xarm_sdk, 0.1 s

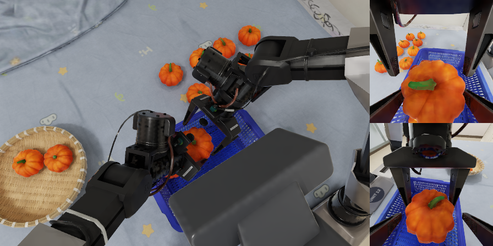R 307 -83 206, -7 56 -83, 99 15 1, 93. L 300 -53 182, 9 -63 -77, -99 -14 1, 78. Camera 176 46 747, 31 -20 -93, -54 -84 0
right.set_servo_cartesian([306.9, -82.6, 206.1, 179.0, -34.3, 98.9])
right.set_gripper_position(839)
left.set_servo_cartesian([299.5, -53.3, 182.5, 179.6, -39.8, -81.6])
left.set_gripper_position(700)

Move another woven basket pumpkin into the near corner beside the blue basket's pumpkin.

right.set_servo_cartesian([304.8, -78.3, 198.2, 179.4, -34.1, 98.7])
right.set_gripper_position(842)
left.set_servo_cartesian([299.7, -53.2, 182.4, 179.7, -39.7, -81.6])
left.set_gripper_position(341)
